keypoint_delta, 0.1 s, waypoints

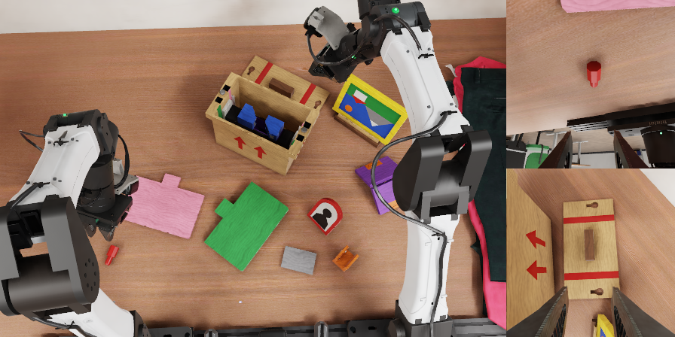R 133 738 509, -48 84 27, 56 6 82, 35. L -289 799 173, -17 87 -47, 95 1 -31, 32. Camera 896, 0 93 36, 100 0 0

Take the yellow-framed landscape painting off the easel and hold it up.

R566456466486487508483492499 L498501500507499498498500500
